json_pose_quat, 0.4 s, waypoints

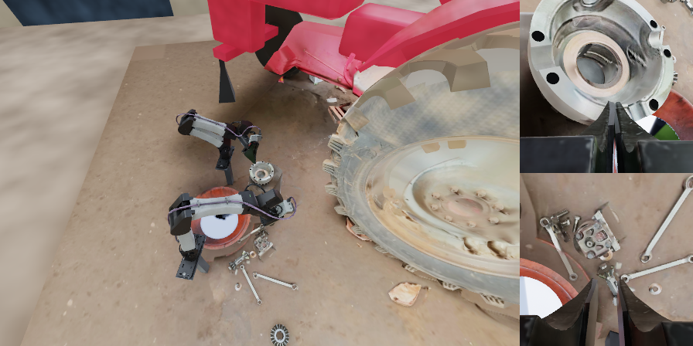R 366 -148 439, 50 17 -85, 36 -93 3, 15. L 218 227 416, 68 -68 -28, -54 -72 44, 0. Camera 375 -549 1354, -10 59 -80, 99 16 0
{"right": {"position": [0.366, -0.148, 0.439], "rotation": [0.037, -0.945, -0.179, -0.270], "gripper": 0.015}, "left": {"position": [0.218, 0.227, 0.416], "rotation": [0.356, 0.790, -0.124, 0.484], "gripper": 0.000}}

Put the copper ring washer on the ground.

{"right": {"position": [0.350, -0.090, 0.459], "rotation": [0.068, -0.927, -0.246, -0.273], "gripper": 0.014}, "left": {"position": [0.212, 0.230, 0.400], "rotation": [0.347, 0.811, -0.104, 0.459]}}
